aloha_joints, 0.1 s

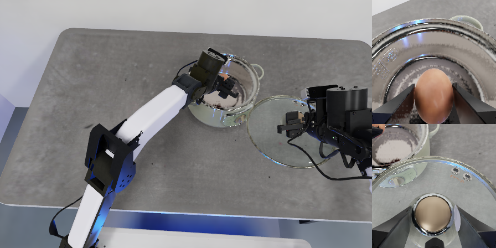R joints 13 73 77 -52 2 1, 342 -237 251, 62 9 -78, 17 -99 2, 45. L joints -35 132 119 -26 0 1, 526 -60 153, 62 -44 -66, -58 -82 0, 42. Camera 29 34 795, 46 2 -89, 5 -100 1
[-0.611, 2.300, 2.076, -0.452, -0.002, 0.014, 0.47, 0.222, 1.273, 1.335, -0.909, 0.042, 0.020, 0.52]

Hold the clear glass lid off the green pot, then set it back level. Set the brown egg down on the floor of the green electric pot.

[-0.614, 2.392, 2.179, -0.464, -0.011, 0.005, 0.36, 0.208, 1.244, 1.343, -0.899, 0.019, 0.019, 0.39]
